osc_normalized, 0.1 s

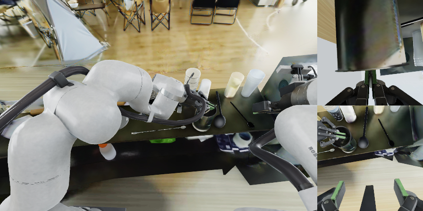R 346 -365 392, 46 -1 -89, -1 -100 0, 91. L 527 -244 178, -6 -87 -49, 99 -10 6, 8. Camera -5 -6 868, 61 4 -79, 4 -100 -2

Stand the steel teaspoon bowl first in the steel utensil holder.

[0.000, 0.000, 0.000, 0.000, 0.000, 0.000, -1.00, 0.002, 0.001, -0.019, 0.000, 0.000, 0.000, 0.99]
